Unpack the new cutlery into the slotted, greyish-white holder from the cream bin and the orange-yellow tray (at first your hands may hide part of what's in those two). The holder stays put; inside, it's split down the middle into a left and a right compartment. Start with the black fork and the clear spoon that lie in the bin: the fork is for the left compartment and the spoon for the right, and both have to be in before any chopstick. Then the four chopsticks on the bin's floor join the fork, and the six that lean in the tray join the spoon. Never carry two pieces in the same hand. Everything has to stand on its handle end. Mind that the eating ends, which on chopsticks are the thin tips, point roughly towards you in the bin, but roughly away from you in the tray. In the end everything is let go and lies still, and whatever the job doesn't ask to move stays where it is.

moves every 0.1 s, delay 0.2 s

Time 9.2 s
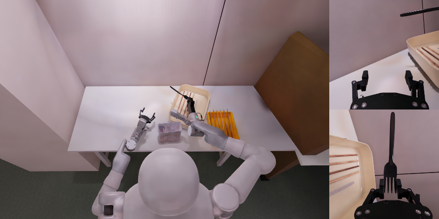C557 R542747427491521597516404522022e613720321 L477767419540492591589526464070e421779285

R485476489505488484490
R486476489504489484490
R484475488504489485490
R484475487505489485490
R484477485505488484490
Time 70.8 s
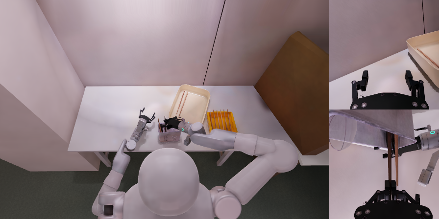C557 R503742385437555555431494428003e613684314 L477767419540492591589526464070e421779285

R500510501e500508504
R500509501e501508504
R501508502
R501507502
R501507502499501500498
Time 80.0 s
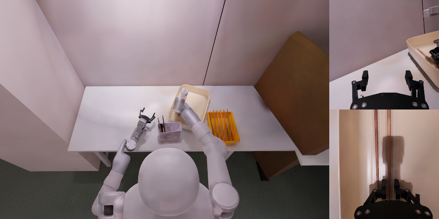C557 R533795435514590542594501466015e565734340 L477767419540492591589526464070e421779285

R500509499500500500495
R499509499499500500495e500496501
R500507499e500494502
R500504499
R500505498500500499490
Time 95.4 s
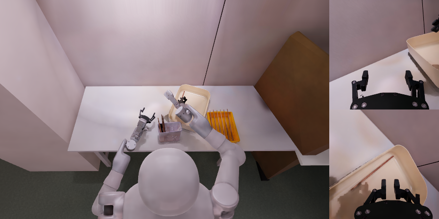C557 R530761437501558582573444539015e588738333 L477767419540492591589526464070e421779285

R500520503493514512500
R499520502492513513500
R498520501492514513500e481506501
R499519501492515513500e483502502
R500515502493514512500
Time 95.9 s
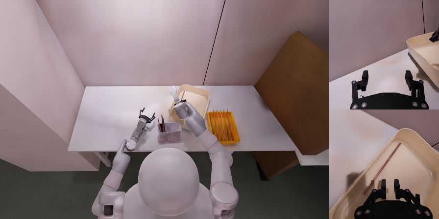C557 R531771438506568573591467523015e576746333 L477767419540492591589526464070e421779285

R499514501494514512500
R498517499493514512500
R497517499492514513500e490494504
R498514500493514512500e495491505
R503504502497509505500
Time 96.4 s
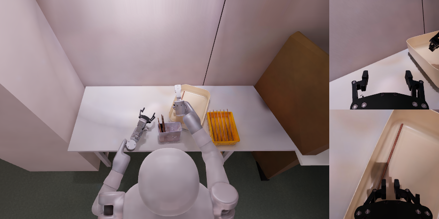C557 R530780438507579561600490501015e567748334 L477767419540492591589526464070e421779285

R500503501497507505500
R499504501497509507500
R499504501497509507500
R498502500498506505500e503492504
R499502500497508506500e503491505
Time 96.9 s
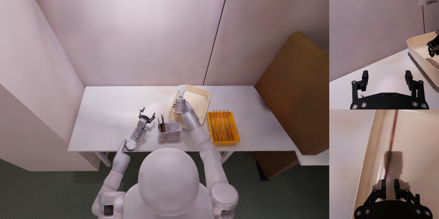C557 R530785438507584554599502483015e564745335 L477767419540492591589526464070e421779285

R506503502496511506500
R502504501496510507500
R498500501499505504500
R499498501
R500498501
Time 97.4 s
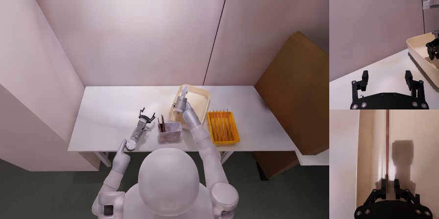C557 R530788438505587548594511469015e562742337 L477767419540492591589526464070e421779285

R500498501
R500498501
R500498501
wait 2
R499509501498500501500
R498519502496500502500
R499524503497500500500
R500523505
R499517503
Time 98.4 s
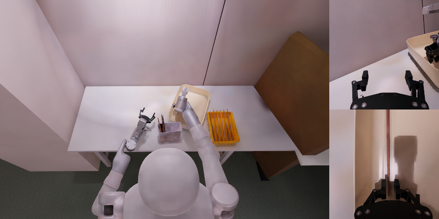C557 R529793439503589546594513468015e561741337 L477767419540492591589526464070e421779285

R500511501
R499507500500500500494
R500505500500500500494
R500505500e503496502
R500505499e504495502
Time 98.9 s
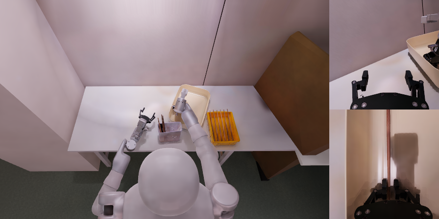C557 R529799440504589546594513468011e558740338 L477767419540492591589526464070e421779285

R504505499499499499492
R504505499499500499492
R503503499
R502503499
R503494498
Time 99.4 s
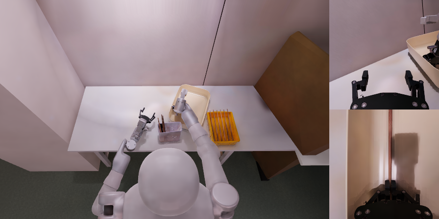C557 R528800440503589546594513468003e559739338 L477767419540492591589526464070e421779285

R504484497
R504466497504500499498
R505454497508501498498
R505450497513501498498
R505450497517501496498e529507496
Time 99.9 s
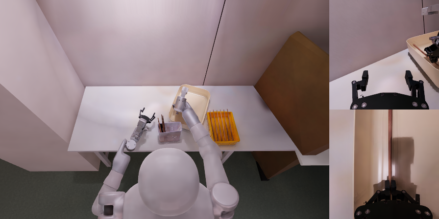C557 R530790439506587548594511468003e563740338 L477767419540492591589526464070e421779285

R504473498510501497498e519502498
R501494499
hold
hold
hold
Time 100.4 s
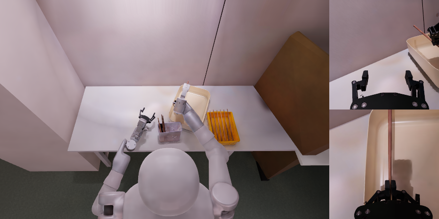C557 R531775438511578561594512468003e572742336 L477767419540492591589526464070e421779285

R501492501505495495498
R501485503509489490498
R503484502511487488498
R504485501511488488498
R503485500510488488498
R503485500509488488498
R503483499510488488498
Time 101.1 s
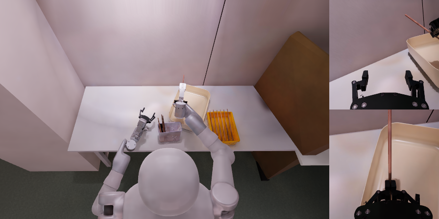C557 R532767439511565575599498487003e579742335 L477767419540492591589526464070e421779285

R504481499511488488498
R503481498510488487498
R504481498510488487498
R503480497510488487498
R504481496510489487498
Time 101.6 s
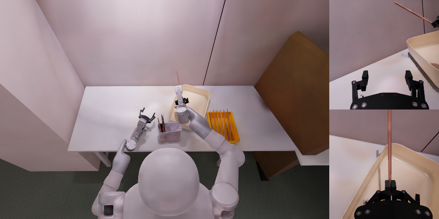C557 R532758439505549587597476508003e589739332 L477767419540492591589526464070e421779285

R502480495510488487498
R503480494509488487498
R504479493510489487498
R503479493510489487498
R502480492509489487498
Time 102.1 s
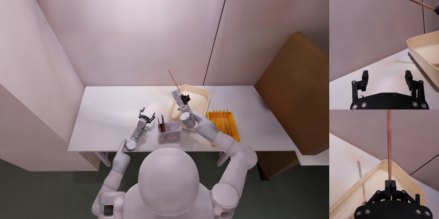C557 R533748436495533594585451522003e601732329 L477767419540492591589526464070e421779285

R502478491510489487498
R502478490510489487498
R502479490510489486498
R502479489510489486498
R502479488509490487498
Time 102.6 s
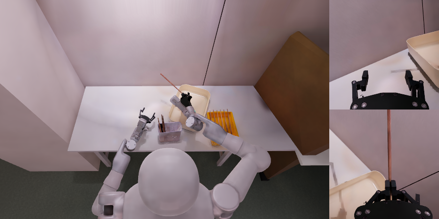C557 R532738432481519596564428527003e610723324 L477767419540492591589526464070e421779285

R502479488509490487498
R501479487510489486498
R501480486510490486498
R501480486509490486498
R500480485509490486498
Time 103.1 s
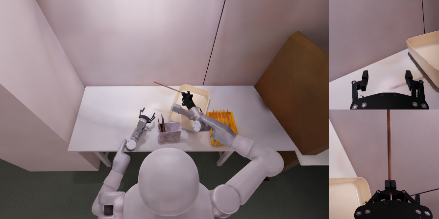C557 R532728425465511593538411524003e618714317 L477767419540492591589526464070e421779285

R501480485510491486498e512493484
R499482484509490486498e511495485
R499482484509490486498
R499481484510491486498
R498483483509491486498
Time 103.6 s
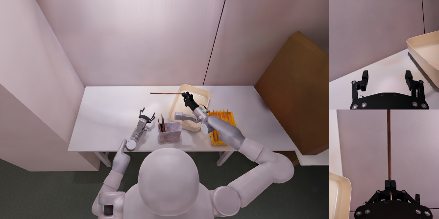C557 R530719417450508586508401514003e624709309 L477767419540492591589526464070e421779285

R497483483509491486498
R497483483510492485498
R496485483510492485498
R495486482510491485498
R495487482509492485498
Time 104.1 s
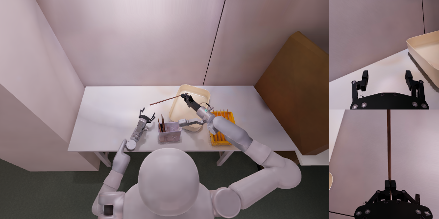C557 R527711408438511578479402497003e627705303 L477767419540492591589526464070e421779285

R494488483509492486498
R492489482510492485498
R492490483510493485498
R490491482510492485498
R489492483510492485498
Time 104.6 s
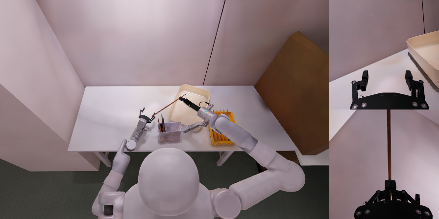C557 R523706399430518569454414477003e628702300 L477767419540492591589526464070e421779285

R487493483511492485498
R485495483511492485498
R485497484510492485498e496497507
R485497485511493485498e495496508
R486500486511493485498
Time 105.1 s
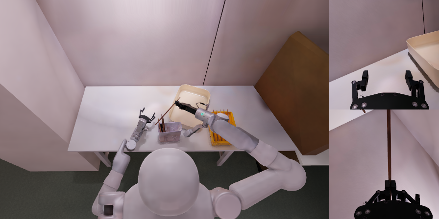C557 R517703391427527563437436455003e627698301 L477767419540492591589526464070e421779285

R486501486510493484498
R487500488510494485498
R488500489510494487498
R492500492507496491498
R493500494507497492498
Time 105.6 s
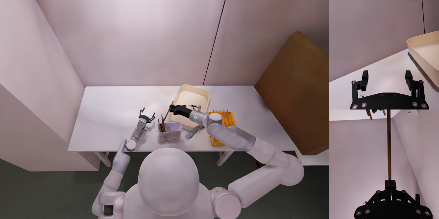C557 R510704385429537560430465439003e624694304 L477767419540492591589526464070e421779285

R494500495508496491498
R494501494507496490498
R496500496505498494498
R495501497507497492498
R495503496510496488498
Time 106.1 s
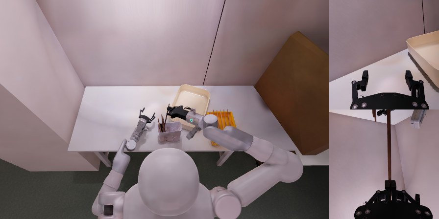C557 R507705382432541560429483431003e622691306 L477767419540492591589526464070e421779285

R495502496507497491498
R498500497503499496498e498501504
Re500504503
hold
hold
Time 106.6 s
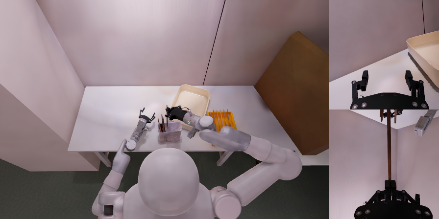C557 R505705381435544562431500428003e620689308 L477767419540492591589526464070e421779285

hold
hold
R500515502498500500498
R499530503
R500537503496500499498
R500538502495500499498
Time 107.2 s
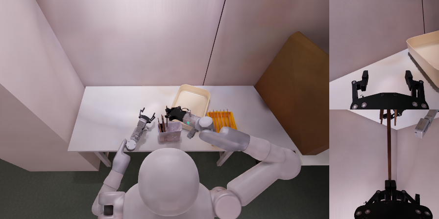C557 R505709381435544562431500428003e620691309 L477767419540492591589526464070e421779285

R499537503496500499498
R499539502496500499498
R499525500e500512505
R499526500497499499498e500513505
R499532502
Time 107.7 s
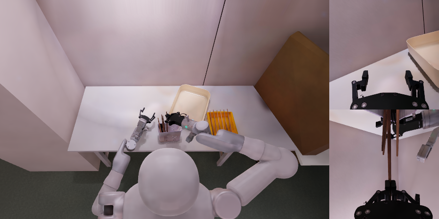C557 R505726383436549559431497428003e620696311 L477767419540492591589526464070e421779285

R500535502496500500498
R499526500496500499498
R499520502
R499519502499500500498
R500519501
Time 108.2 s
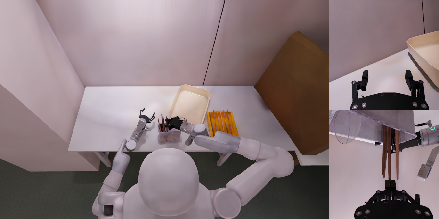C557 R505739384436552557431495428003e620701313 L477767419540492591589526464070e421779285

R500515501498500500498
R500512501
R499509501
R499509500499500499498
R500508500
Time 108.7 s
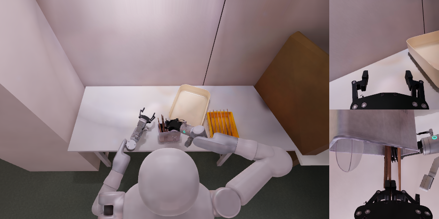C557 R505746384436553556431494428003e619703315 L477767419540492591589526464070e421779285

R500508501
R500508501499501500498
R500505501
R500502501
hold
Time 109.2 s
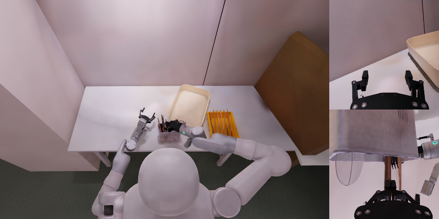C557 R505750385437554556431494428003e619704316 L477767419540492591589526464070e421779285

hold
hold
R500501499499500500514
R500500499499500500513
R503495498500500500510
R506491496
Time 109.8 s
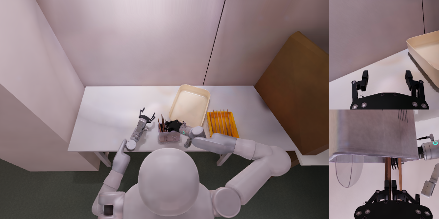C557 R505750385437554556431493428009e619704315 L477767419540492591589526464070e421779285

R509484495494502505500
R511480495488505511500
R514480501488507512500
R515483505488508512500
R515486508488509512500
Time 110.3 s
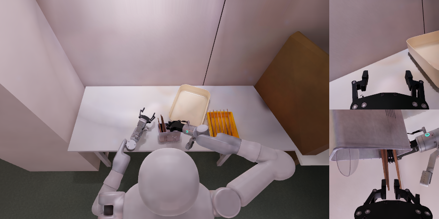C557 R508745382434554552429477433015e622704311 L477767419540492591589526464070e421779285

R516488510488510512500
R516492510489510513500
R516494511489511513500
R517497511489512512500
R517498512490512511500
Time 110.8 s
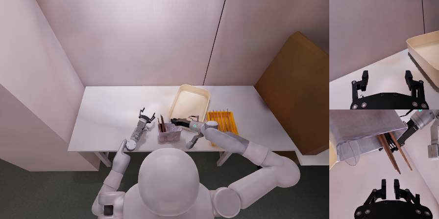C557 R515740385430549552429447453015e626706305 L477767419540492591589526464070e421779285

R517500512490512512500
R518501513490512512500
R518503513490513511500
R518503513490514511500
R518504512490513511500
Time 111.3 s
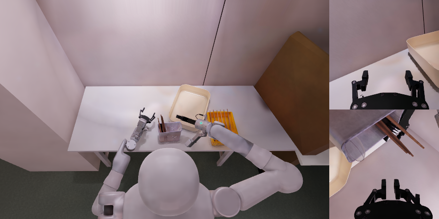C557 R525740392432543559437424484015e629708300 L477767419540492591589526464070e421779285

R518505512491513511500
R519506513491514511500
R518507512491514510500
R519507512491514510500
R519508512491514510500e502509496
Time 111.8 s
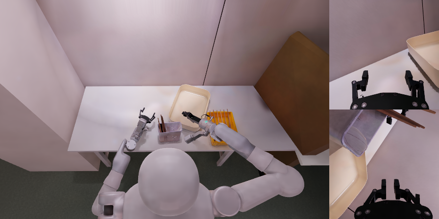C557 R533743397439541567452413509015e630710297 L477767419540492591589526464070e421779285

R520508512491514510500e501509497
R519511511490514511500
R520510511491515510500
R520509510492515510500
R520509510492514510500
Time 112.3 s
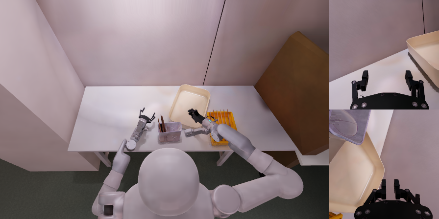C557 R543747403449542576476409534015e631713296 L477767419540492591589526464070e421779285

R521510510491514510500
R521509510491515510500
R520509509491515509500
R518509508492514509500
R518508508492514509500
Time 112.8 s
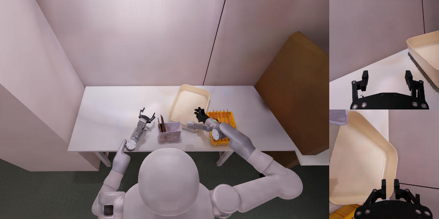C557 R554753408463546581505414551015e631714296 L477767419540492591589526464070e421779285

R519509508491515509500
R519508508492515510500
R518509507492514510500
R519509507491514509500
R518508507491515509500
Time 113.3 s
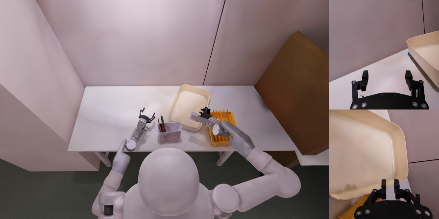C557 R564758412477553581535427558015e630716298 L477767419540492591589526464070e421779285

R517508507492515509500
R517508506492514509500
R517508506491515509500
R517507506491515509500
R515507505492514509500
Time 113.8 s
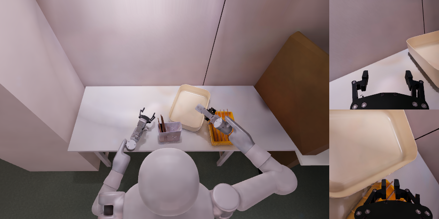C557 R574764414489564576562445555015e628718301 L477767419540492591589526464070e421779285

R516507505492515509500
R515507505491515509500
R514506505491514509500
R513505505491514510500
R512505504491514510500
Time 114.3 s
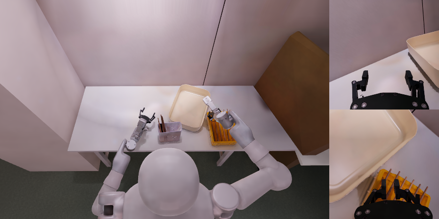C557 R583768416497574567584466542015e626720305 L477767419540492591589526464070e421779285

R511504503492513508500
R507502503495509505500
R504502503496507505500e497493506
R505502502495508507500e497489506
R508498504495510506500
